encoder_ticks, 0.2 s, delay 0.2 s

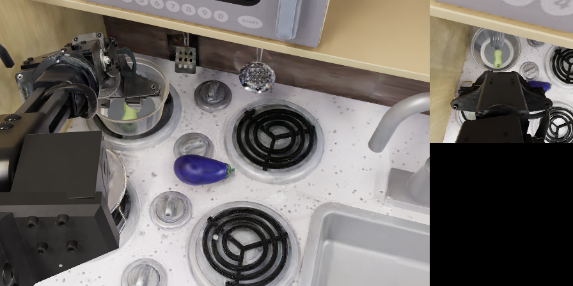R joints 19 13 22 -6 25 11, 373 111 138, 48 9 -87, 21 -98 1, 27. Camera 3 -97 648, 54 14 -83, 25 -97 0
2264,2196,2294,1979,2337,2174,27

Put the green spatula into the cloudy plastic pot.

done
